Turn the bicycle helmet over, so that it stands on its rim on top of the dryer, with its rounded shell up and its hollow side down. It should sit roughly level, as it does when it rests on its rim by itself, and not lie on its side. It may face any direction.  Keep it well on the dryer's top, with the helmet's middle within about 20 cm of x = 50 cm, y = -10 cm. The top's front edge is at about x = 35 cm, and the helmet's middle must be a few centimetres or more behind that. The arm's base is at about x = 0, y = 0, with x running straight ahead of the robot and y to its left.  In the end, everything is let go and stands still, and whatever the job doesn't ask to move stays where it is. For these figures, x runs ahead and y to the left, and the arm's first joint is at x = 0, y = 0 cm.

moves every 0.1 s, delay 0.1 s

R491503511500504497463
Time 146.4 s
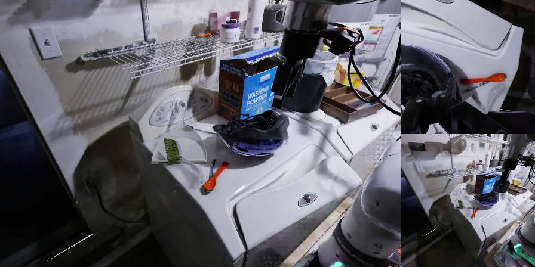C534 R550565376493600497440493420088e633514290

R482507523500508493463
R475509532501512491465
R469511541501514488475
R467511546501514487484
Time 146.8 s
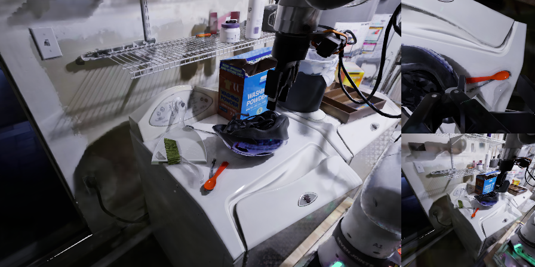C534 R545569382499600498432498426054e625508296

R467511547501514487494
R467512547501515487500
R467513546501515487500
R468513545501514487500
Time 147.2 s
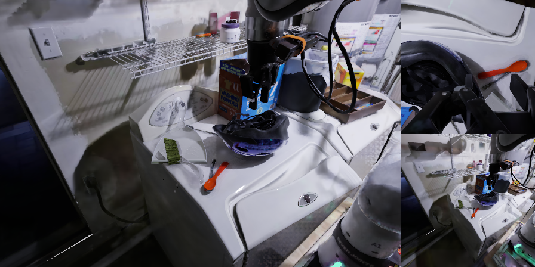C534 R537573391509600498424505435051e613501306

R467514545501514488500
R467515545501514488500
R467516545501514488500
R468518544501514488500
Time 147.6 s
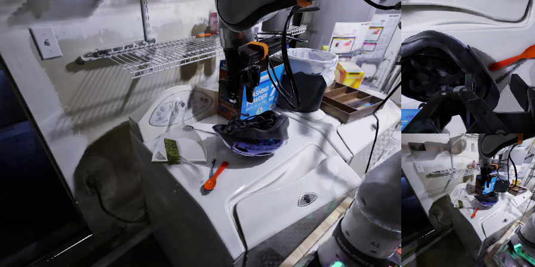C534 R529579402520598497417515446051e600498320

R468519542501514488500
R470519540501514488500
R471519539500514488500
R472519539500514488500
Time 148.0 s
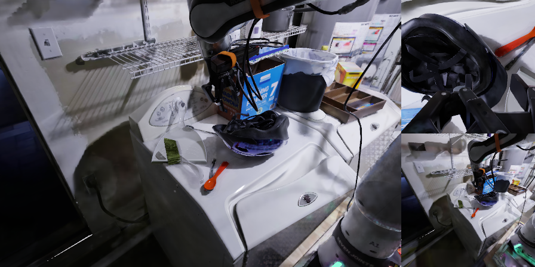C534 R520587414530595495413525458051e586499338

R473518537500513488500
R479512529500510491500
R481510524500509492500
R484507520500508493500
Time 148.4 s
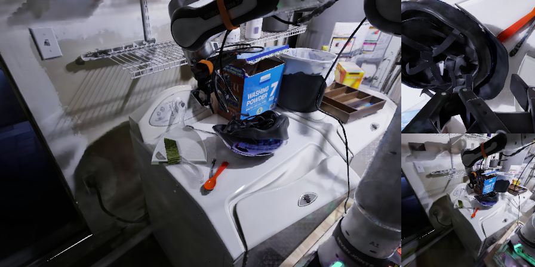C534 R514593422536593491411531467051e577504350

R485505517501507493500
R487504515501506494500
R488503513501505494500
R491502512501504495500
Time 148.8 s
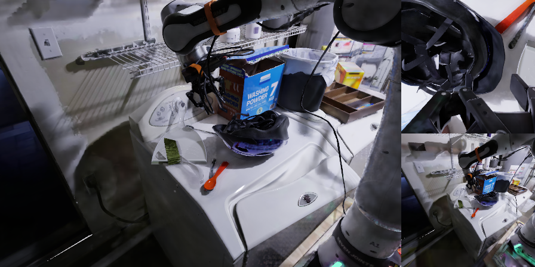C534 R511596425538592489411534471051e573507356

R492501511501504495500
R493500510501504495500
R494500509501504495500
R494500509501503496500
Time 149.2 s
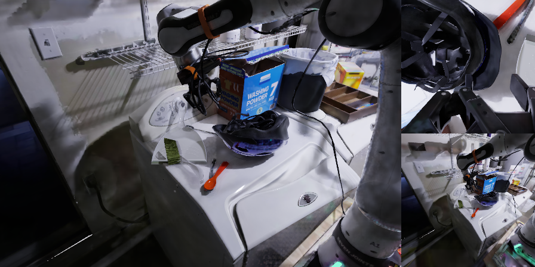C534 R509598427540591488411536473051e570510359

R496499507501503496500
R498497506501502497500
R499496504501502497500
R500495503501501497500
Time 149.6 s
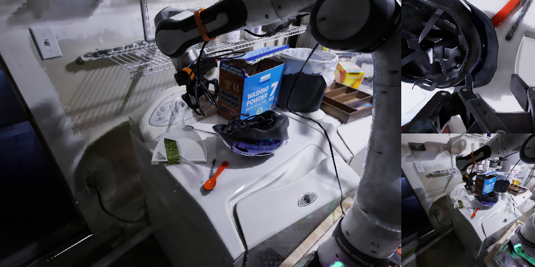C534 R508599429541590488411537475051e568512361

R501495503501501497500
R501495503501501497500
R500496502
R500498502
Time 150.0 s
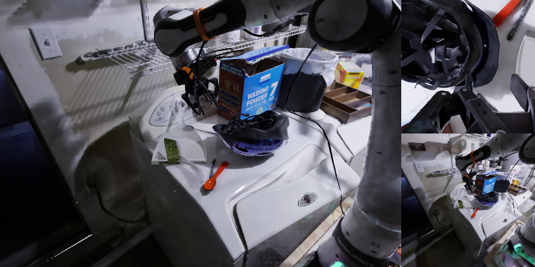C534 R508597429543590488411539475051e567512361

hold
hold
hold
hold
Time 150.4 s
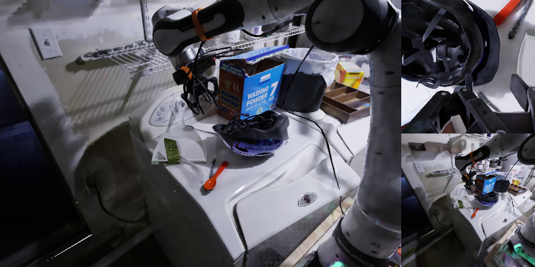C534 R508598429543589488411540476051e566513362

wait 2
R499512491500498494500
R498524483499495489500
R496530479499494487500
R499538478499493483500
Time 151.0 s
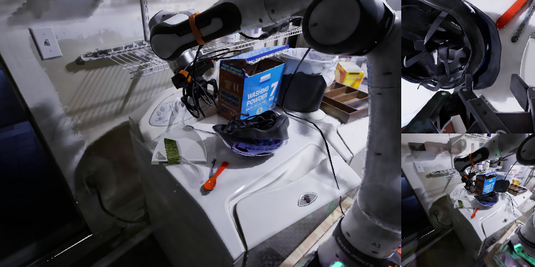C534 R508601426550586489416546473051e563515362

R504539480499492481500
R506530486500494485500
R510525492500496490500
R514519497500498494500
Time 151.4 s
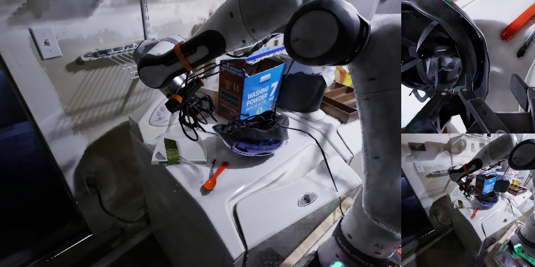C534 R509613421566575493427560467051e557520364

R518514499499499497500
R519512499499499498500
R517512498
R513511498500498500500
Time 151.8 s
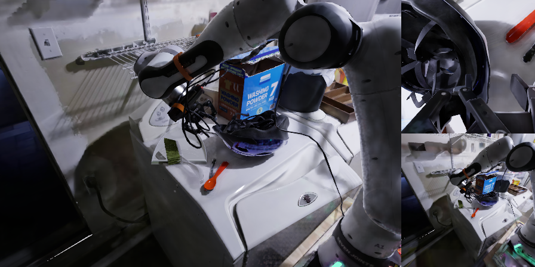C534 R513616421569572493430563467051e556521364

R511510498500498501493
R510510499500499502493
R510510499500499502494
R511511499
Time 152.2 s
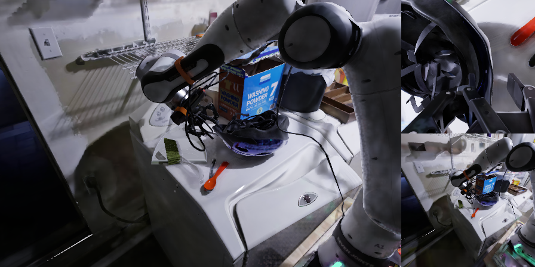C534 R515617420570571493431564466044e556521364

R509510499501499503500
R507507499501499503460
R506505499501499503460
R505503499501499503460
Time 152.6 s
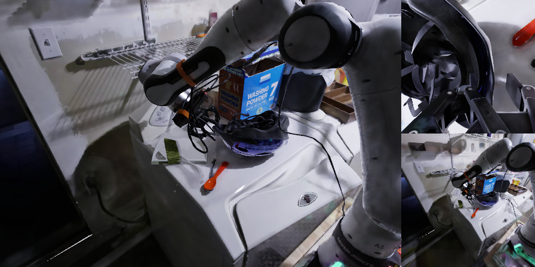C534 R517619420570571493432565466031e556521364

R504502499501499504469
R504502499501499504478
R505501498500499503487
R504501497500499502491
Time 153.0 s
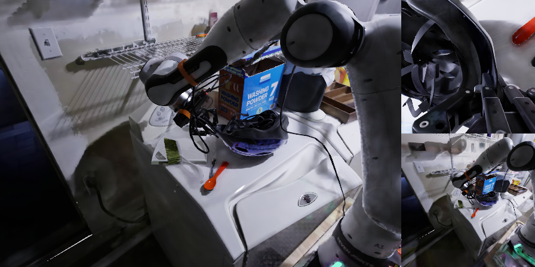C534 R517619421569572494430563466009e557520364

R503502497499500501491
R502503497499500500491
R501503498
R499503498
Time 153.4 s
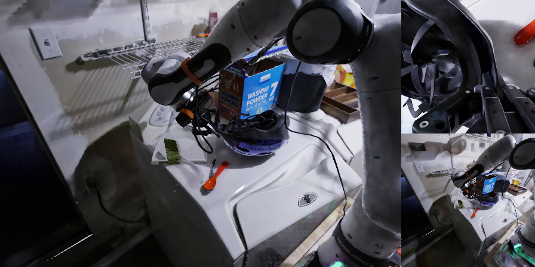C534 R518619420568573495430563466009e559518363

R499502499
R499502499
R499502499
R499502500
R499502500
R499502499
R499502500
R499502500
R499502500
R499502500
R502487498495494504491
R505473497492487508491
R509460495489481511491
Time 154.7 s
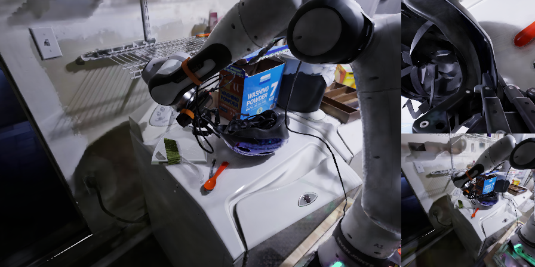C534 R518618420567574495431559459009e562515361

R511449493488478514491
R515443489488477515491
R519440487488477514491
R522443485488476514491
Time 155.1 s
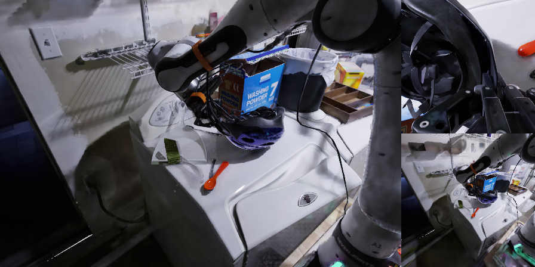C534 R520607419558581496434545440009e569509356

R522447484488476514491
R523452483488476514491
R522455483488476513491
R522459484488476513491
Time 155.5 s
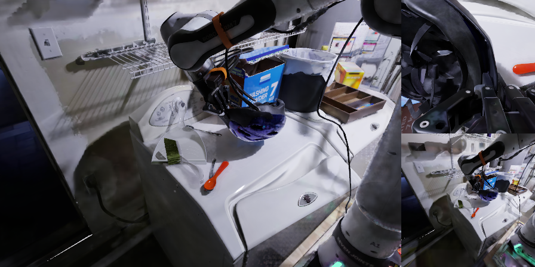C534 R525595415548587496445527421009e580502345

R521462485487477513491
R520465487486477512491
R519467489486477511491
R517469491485477509491
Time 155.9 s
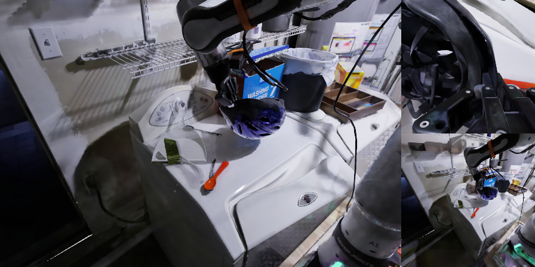C534 R530587412540591492463508408009e587499337

R516469491484477508491
R514470493483477506491
R512470495482477504491
R508469500482478503491
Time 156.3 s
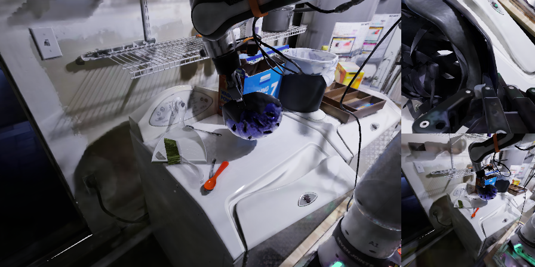C534 R534582409537592485485490402009e589498335

R504469504481478501491
R500471509481478500491
R497474513481478498491
R495476516481478496491
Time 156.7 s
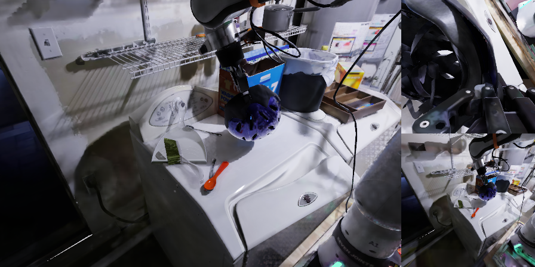C534 R536576409543587476509470405009e586500340

R495477519481478494491
R497478520483477492491
R496479521484477490491
R497480519485477489491
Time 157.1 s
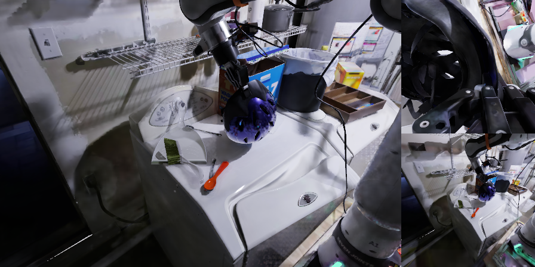C534 R537574412552580471524453415009e580503348

R497480517486477487491
R498481516487477486491
R499481514488477485491
R500482513490477484491
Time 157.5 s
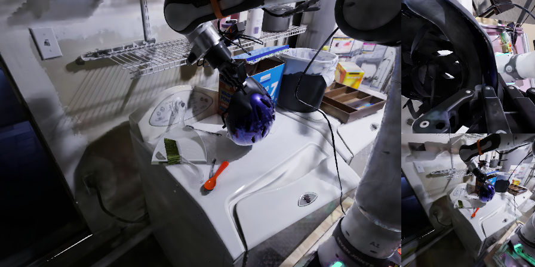C534 R538573416570567474536436432009e572508356

R501482512491478484491
R502483511492478483491
R503483509493478482491
R505484508494478481491
